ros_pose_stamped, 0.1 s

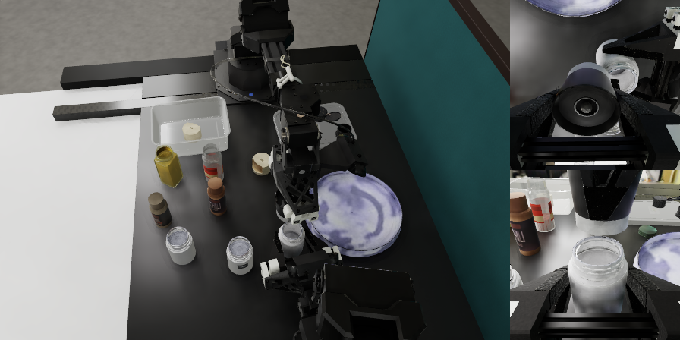R 19 -98 74, -10 99 -11, 99 10 3, 48. L 18 -69 143, -1 0 -100, 10 -99 -1, 52. Camera -98 -466 815, 7 59 -81, 99 -12 0
right_pose: {position: {x: 0.0186, y: -0.0983, z: 0.0740}, orientation: {x: -0.493, y: -0.558, z: -0.455, w: 0.489}}
right_gripper: {position: 0.0482}
left_pose: {position: {x: 0.0177, y: -0.0685, z: 0.1429}, orientation: {x: -0.999, y: -0.052, z: 0.006, w: 0.003}}
left_gripper: {position: 0.0525}

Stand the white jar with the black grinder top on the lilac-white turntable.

right_pose: {position: {x: 0.0164, y: -0.0866, z: 0.0652}, orientation: {x: -0.500, y: -0.557, z: -0.447, w: 0.491}}
right_gripper: {position: 0.0050}
left_pose: {position: {x: 0.0166, y: -0.0774, z: 0.1389}, orientation: {x: -0.999, y: -0.053, z: 0.006, w: 0.001}}
left_gripper: {position: 0.0123}
